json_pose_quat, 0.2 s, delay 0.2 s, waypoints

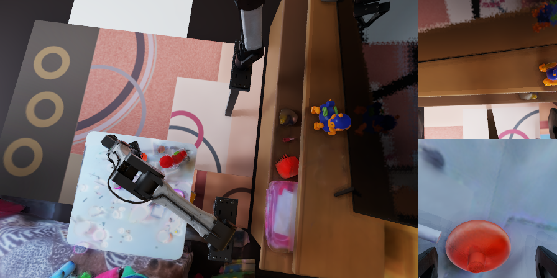R -426 -90 26, 0 0 -100, -49 87 0, 77. L 274 347 592, 46 -3 -89, -1 -100 3, 98. Camera -74 -136 1091, -2 16 -99, 99 13 0
{"right": {"position": [-0.426, -0.090, 0.026], "rotation": [0.000, -0.256, 0.967, -0.002], "gripper": 0.077}, "left": {"position": [0.274, 0.347, 0.592], "rotation": [0.016, 0.971, -0.002, 0.237], "gripper": 0.098}}

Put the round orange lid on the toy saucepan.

{"right": {"position": [-0.419, -0.093, 0.014], "rotation": [0.009, -0.256, 0.967, -0.004], "gripper": 0.066}, "left": {"rotation": [0.015, 0.971, -0.003, 0.238]}}
